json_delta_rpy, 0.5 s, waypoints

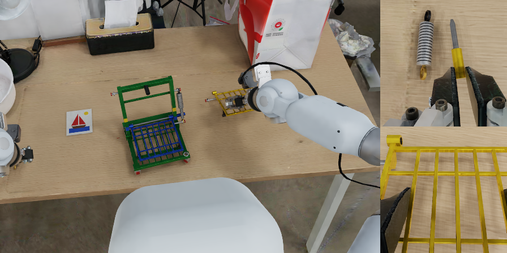R 738 -243 53, 67 11 -74, 15 -99 -1, 71. L 604 389 43, 50 6 -86, 8 -100 -2, 8. Camera -122 22 1037, 62 -8 -78, -13 -99 0

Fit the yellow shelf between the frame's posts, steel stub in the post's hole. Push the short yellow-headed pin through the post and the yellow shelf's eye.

{"right": {"position": {"x": -110.9, "y": 43.8, "z": 69.1}, "rotation": {"roll": 0.8, "pitch": -4.1, "yaw": 2.6}, "grip": 0.31}, "left": {"position": {"x": 17.5, "y": -64.0, "z": 23.6}, "rotation": {"roll": 2.6, "pitch": -2.0, "yaw": -26.5}, "grip": 0.00}}
